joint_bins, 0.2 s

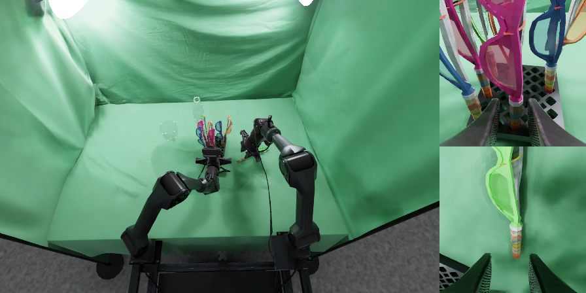R joints 15 120 -88 16 60 73, 391 -135 59, -1 24 -97, -92 -39 -9, 28. L joints -52 132 -64 -61 -58 24, 423 14 39, 94 -2 -33, -3 -100 -2, 28. Camera -170 -18 1026, 53 0 -85, -2 -100 -2

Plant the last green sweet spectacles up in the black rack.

128 128 128 128 128 128 72 121 116 145 129 128 127 73
